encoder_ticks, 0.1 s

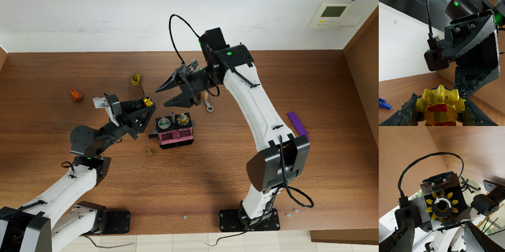R joints 19 103 106 -72 -63 54, 305 18 328, -15 89 -43, -45 -45 -78, 44. L joints -15 66 22 60 39 -31, 291 64 306, 57 -80 21, -81 -48 35, 38. Camera -46 -36 878, 43 -2 -90, -2 -100 2
2261,3222,3258,1225,1331,2657,44,1874,2801,2296,2731,2492,1700,38

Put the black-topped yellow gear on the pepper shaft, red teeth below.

2261,3222,3258,1225,1331,2657,45,1872,2798,2297,2735,2490,1700,0
